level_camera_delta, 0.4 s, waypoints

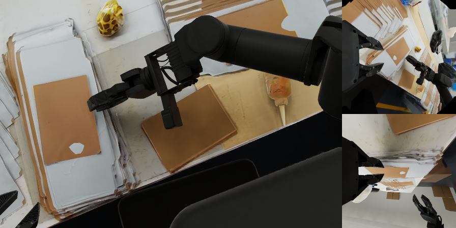R -186 790 165, -84 46 -28, -43 -89 -15, 23. L -305 714 -59, 32 70 64, 89 0 -45, 50. Camera 857, 0 98 18, 100 0 0

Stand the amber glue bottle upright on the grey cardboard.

R584436524509508478501 L500500500500500500499
